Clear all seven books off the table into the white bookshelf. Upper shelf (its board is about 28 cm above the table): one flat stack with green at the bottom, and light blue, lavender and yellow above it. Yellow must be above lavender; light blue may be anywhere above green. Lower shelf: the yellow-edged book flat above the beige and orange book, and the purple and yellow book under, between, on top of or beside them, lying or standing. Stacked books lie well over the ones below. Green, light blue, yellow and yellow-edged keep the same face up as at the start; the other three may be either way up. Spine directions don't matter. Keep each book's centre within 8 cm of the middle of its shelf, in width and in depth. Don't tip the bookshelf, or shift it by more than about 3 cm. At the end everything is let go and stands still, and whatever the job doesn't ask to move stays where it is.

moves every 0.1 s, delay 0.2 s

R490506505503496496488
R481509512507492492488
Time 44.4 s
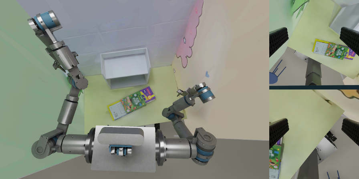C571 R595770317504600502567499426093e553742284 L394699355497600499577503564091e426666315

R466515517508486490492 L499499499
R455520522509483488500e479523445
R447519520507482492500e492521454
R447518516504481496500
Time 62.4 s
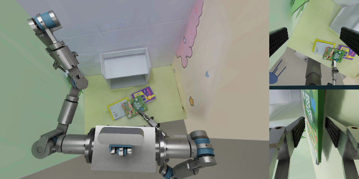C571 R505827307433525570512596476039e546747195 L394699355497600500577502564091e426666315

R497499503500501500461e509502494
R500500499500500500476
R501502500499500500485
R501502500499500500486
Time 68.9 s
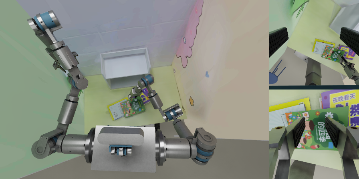C571 R495796329476597495595525519039e558748280 L394699355497600500577502564091e426666315

R521472472481513521500
R516479473482512522500
R512487474484513523500
R510492476485513523500
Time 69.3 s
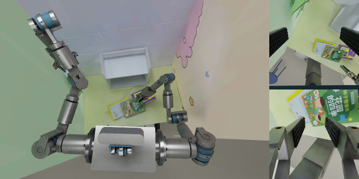C571 R503783317443579477582556491039e565754273 L394699355497600500577502564091e426666315

R506501476487514524500
R503507477489515525500
R500518478493517525500
R498526481497519524500
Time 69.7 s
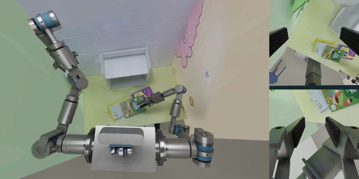C571 R505782307414548481552578464039e568761252 L394699355497600500577502564091e426666315

R507535480499520520500
R515542480502521516500
R514545486506523509500
R511545491508525503500
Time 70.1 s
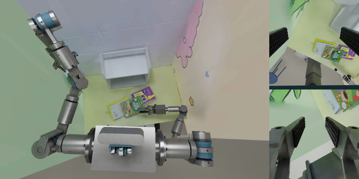C571 R508797299402519509513590458039e564762223 L394699355497600500577502564091e426666315

R505539494508526496500
R500534496508527491500
R498530495507527490500
R497528496505528489500
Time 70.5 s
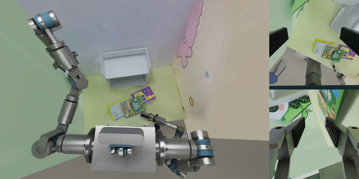C571 R511814296415519548504595470039e553752202 L394699355497600500577502564091e426666315

R497521498504522491500e468467477
R497515498502516494500e490479478
R500508499501508496500
R499502499
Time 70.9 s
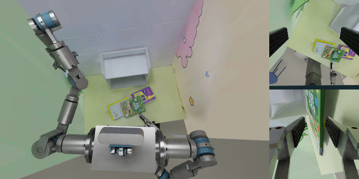C571 R510823296439525575510596475039e538740192 L394699355497600500577502564091e426666315

hold
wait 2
R495503504
R489507510500501500500
R486507513
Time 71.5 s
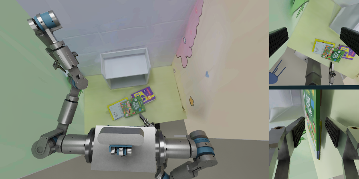C571 R509825296440526576510596474039e538738190 L394699355497600500577502564091e426666315

R486506514500502501500e506506501
R486503516e507506500
R487501517
R487499517
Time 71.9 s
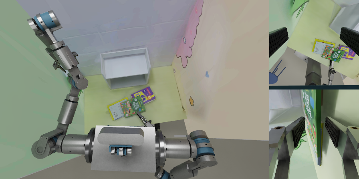C571 R503827302442526577508596474039e538740192 L394699355497600500577502564091e426666315

R488499515
R493496508502500500493e511506497
R498493503504500501493e517507492
R500493499504499502487
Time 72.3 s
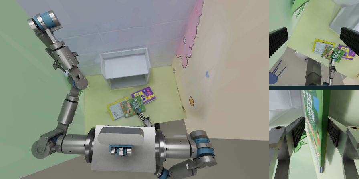C571 R498826309442525578508597476037e538742194 L394699355497600500577502564091e426666315

R500493500503500502491
R500492500503500501489
R500492500504500501493e515506495
R500496500503500501480e514506495
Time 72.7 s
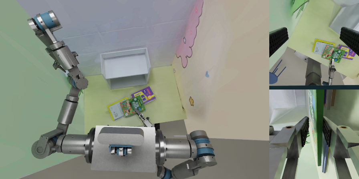C571 R499823308441520578507598480021e543744192 L394699355497600500577502564091e426666315

R501500499500500501483
R500499501499500501492
R500500500500500500492
R500500500500500501492
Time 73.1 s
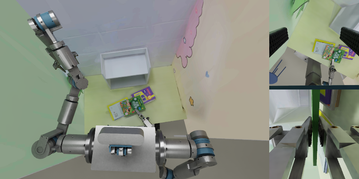C571 R499822308441517579506598483010e545744190 L394699355497600500577502564091e426666315

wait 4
R500491500498500499492
R499482500497500499492
R499480499498500498492
R500480499498500498492e512490478
R500489499e514497485
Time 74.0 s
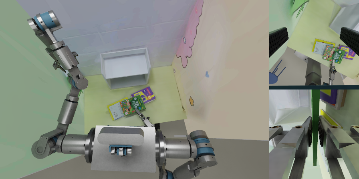C571 R499817308441521578507598479010e545741186 L394699355497600500577502564091e426666315

hold
hold
hold
hold
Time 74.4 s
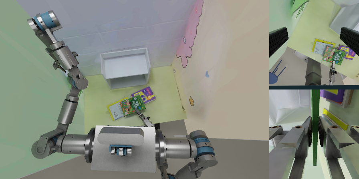C571 R499814308442523578508597477010e548739181 L394699355497600500577502564091e426666315

R496486501499497497492
R493473502498493494492
R489457500498490493492e533498481
R487445498498488492492e539502484
R487441498500489496492
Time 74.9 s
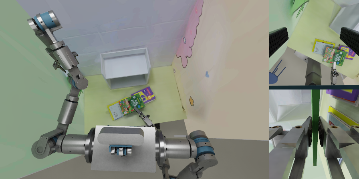C571 R496802309437528572514596475010e552739178 L394699355497600500577502564091e426666315

R489441501502490499492
R490440511500493503492
R492441520500496506492
R493443528499499505492
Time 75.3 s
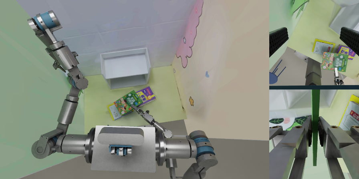C571 R491776311427529562518595476010e559742179 L394699355497600500577502564091e426666315

R493445533497501503492e485526543
R493451541498503501492e482527555
R492456548499504499492
R492468556498506497492
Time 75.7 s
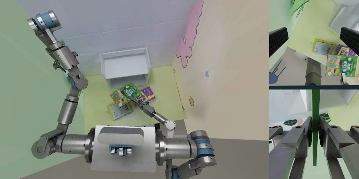C571 R488754325426528561512595471010e552750196 L394699355497600500577502564091e426666315

R493477562499509496492e475509566
R494492564501513496492e487505544
R496505565504515495492
R496514561506518498492
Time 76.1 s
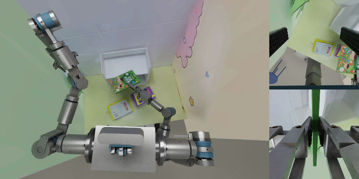C571 R486744351437532571512594468010e541754218 L394699355497600500577502564091e426666315

R496519559509520501492
R497519543507514502492e508506507
R497517528505508502492e516512514
R499514520503504501492
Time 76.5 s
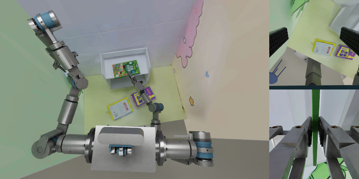C571 R484753374457526586505596474010e538753223 L394699355497600500577502564091e426666315

R499514513
R499506508501500500514e514508512
R500497504501500500510e514508511
R501497501500500499508
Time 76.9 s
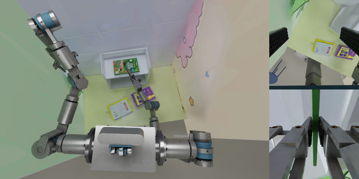C571 R484757381459522589502597477010e542757228 L394699355497600500577502564091e426666315

hold
hold
hold
hold
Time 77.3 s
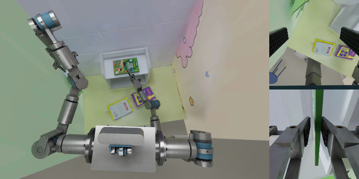C571 R484757381459523588503597476018e543757230 L394699355497600500577502564091e426666315

R500501501494500499508
R500502502487500498508
R499501502483500497513
R499501502481500497509e500497552
R503499494489500497506
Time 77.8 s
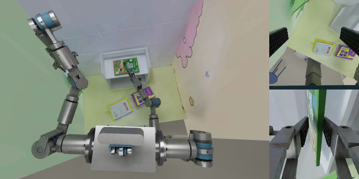C571 R483758381460539583504591459029e538754235 L394699355497600500577502564091e426666315

R504497485496500498500
R503501479e516510496
R503500478e524514496
R513502482502500494500
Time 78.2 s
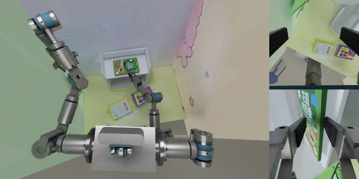C571 R485758376461549578505586449034e539755242 L394699355497600500577502564091e426666315

R520502485503500490500
R538504484502499481500e526511510
R554505483502499472500e533512522
R556507482500496470540
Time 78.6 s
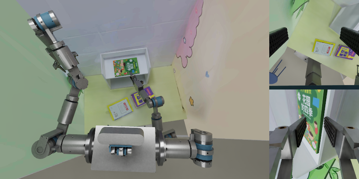C571 R494758367468553579521585451034e547759242 L394699355497600500577502564091e426666315

R553511479497493471540
R545517485494489474533e526500534
R537522492491486476515e527497542
R530524497488484477506
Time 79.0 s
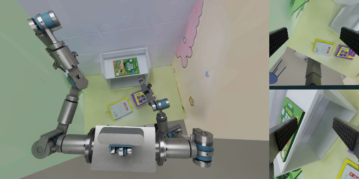C571 R516763359486566573560565453075e558760253 L394699355497600500577502564091e426666315

R524526498486483479500
R516528499485481482500
R509531500484481484500
R501535500483479487500
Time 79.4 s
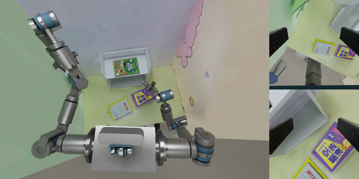C571 R526775357492584554588531465080e566757270 L394699355497600500577502564091e426666315

R494538500483477489500
R486542502485476493500
R480546504486474497500
R474549505491474498500
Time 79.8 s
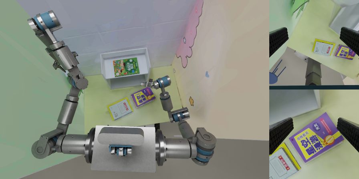C571 R524792358492596528599510494080e568751281 L394699355497600500577502564091e426666315

R471550507496475499500
R470548509499478496500
R471545512502482493500
R482535511502488494500
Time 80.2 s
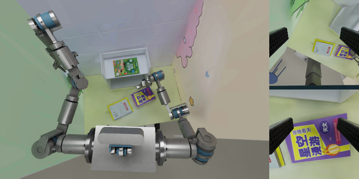C571 R512815361488598515595507531080e565747286 L394699355497600500577502564091e426666315

R494528508500495496500
R498514505
R500503501
hold
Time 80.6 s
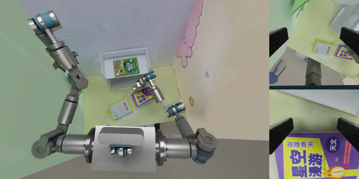C571 R507827364493599514591501542080e560743288 L394699355497600500577502564091e426666315

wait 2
R500510499
R500520499500499500500
R500520499
R499516499
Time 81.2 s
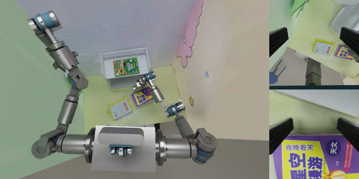C571 R507830365492599515590500543080e559743288 L394699355497600500577502564091e426666315

R499512499
R500509499
R505505492499502500500
R510502484498505500500
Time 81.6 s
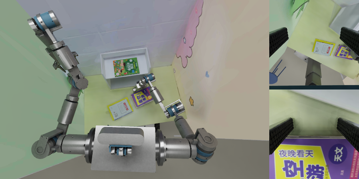C571 R507836364492599515590500543080e559744287 L394699355497600500577502564091e426666315

R513501481497506499500
R514502480496507498500
R513502480496507498500
R513501479496506499500
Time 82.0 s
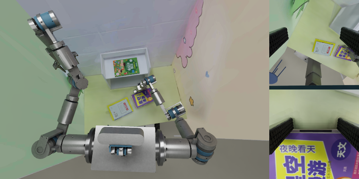C571 R511836357494599512593501535080e562748283 L394699355497600500577502564091e426666315

R514501479496507499500e511507494
R514502479496507499500e510506495
R513502479496506499500
R513502479496507498500
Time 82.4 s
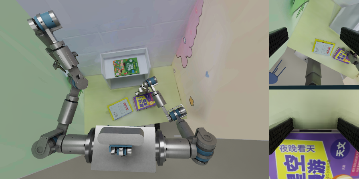C571 R516836349497600507597501525080e565751280 L394699355497600500577502564091e426666315

R513501479496506498500
R512501479496506499500
R510501478497504499500
R507501477
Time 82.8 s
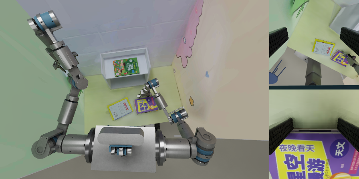C571 R521836340499600501599501516080e567754276 L394699355497600500577502564091e426666315

R506501476
R505501476
R505501476
R505501476
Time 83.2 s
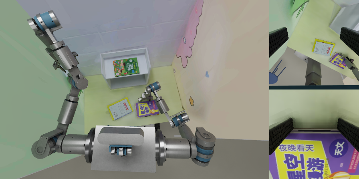C571 R523836330499600500599501515080e570758269 L394699355497600500577502564091e426666315

R505501475
R505501475
R504501477
R504501479
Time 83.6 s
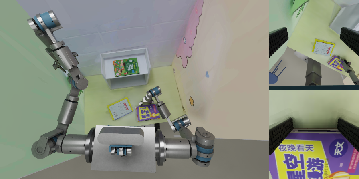C571 R525836320499600501599500515080e573761262 L394699355497600500577502564091e426666315

R503501487e500504486
R501501496e497502493
hold
hold
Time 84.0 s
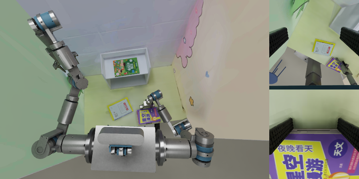C571 R526837315500600500599500514080e575763257 L394699355497600500577502564091e426666315

hold
R500497500
R500494501
R500494502
R499494502
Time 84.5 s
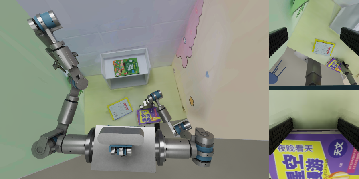C571 R527836314500600499599500514080e574763257 L394699355497600500577502564091e426666315

R501496494
R503499486
R503501482
R504501480
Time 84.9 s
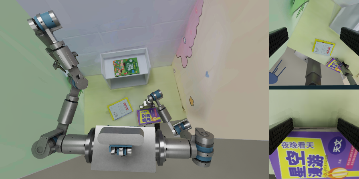C571 R526834313499600500599500515080e574763255 L394699355497600500577502564091e426666315

R504501480
R504501480
R504500482
R504500483
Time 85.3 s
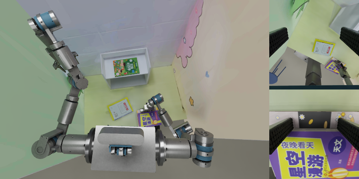C571 R527834304499600500599501515080e577765249 L394699355497600500577502564091e426666315

R502501490e500502488
R501501497e498501494
hold
hold
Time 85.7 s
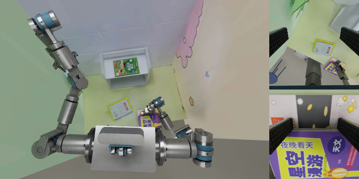C571 R528834300500600500599500514080e578766245 L394699355497600500577502564091e426666315

hold
R499494505
R498489510
R500470505501502502500
R503453496502503504500
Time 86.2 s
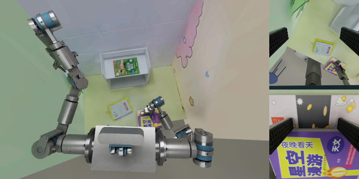C571 R528832301500600500599500514080e576765246 L394699355497600500577502564091e426666315

R495454492495510504470
R488460490488517503470
R484471489484518507481
R484482486480519511500e476493507
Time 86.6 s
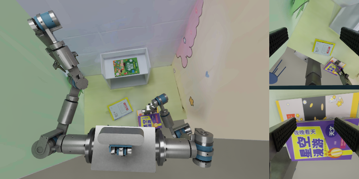C571 R526813298494600493600506498051e571764251 L394699355497600500577502564091e426666315

R484488485479520513500e483495501
R484489484480519515500
R486490485480518516500
R488492485480519516500
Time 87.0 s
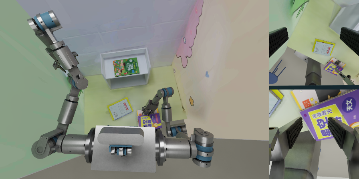C571 R520807292469590469592520466049e563761254 L394699355497600500577502564091e426666315

R487493485481518517500
R487494484481517518500
R489494485481517518500
R489495485482518519500e507504477
